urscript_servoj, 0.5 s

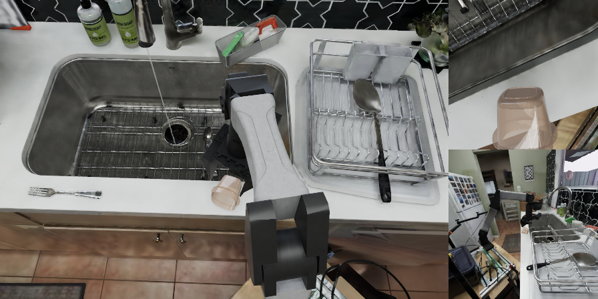R joints -35 126 113 -84 -5 38, 326 -174 348, -3 14 -99, -95 -30 -1, 74. Camera 150 0 1001, 33 -31 -89, -69 -73 0
servoj([-0.6051, 2.1937, 1.9796, -1.4594, -0.0931, 0.6558])
rq_move(0)

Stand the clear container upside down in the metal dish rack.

servoj([-0.6369, 2.3646, 2.0600, -1.4859, -0.1507, 0.5847])
rq_move(1)
